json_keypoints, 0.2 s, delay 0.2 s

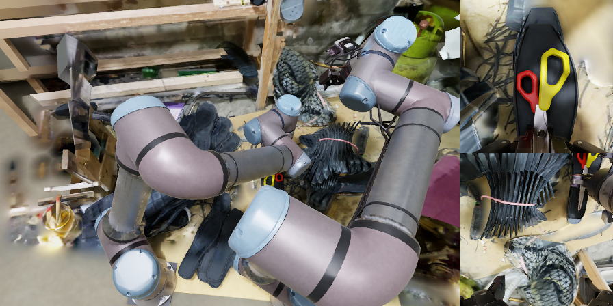R 568 -314 381, 42 0 -91, 0 100 0, 87. L 474 -168 58, -7 -3 -100, 6 100 -3, 17. Camera -90 -10 1001, 53 3 -85, 8 -100 2
{"right": {"points": [517.3, -314.6, 489.7, 568.2, -367.9, 380.9, 568.1, -260.6, 381.2]}, "left": {"points": [482.3, -164.1, 177.8, 475.1, -149.2, 57.5, 472.9, -186.4, 58.8]}}

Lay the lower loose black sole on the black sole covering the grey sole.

{"right": {"points": [517.2, -314.8, 489.8, 568.2, -368.1, 380.9, 568.0, -260.5, 381.3]}, "left": {"points": [482.7, -164.6, 179.3, 476.1, -142.4, 58.8, 472.5, -193.6, 60.5]}}
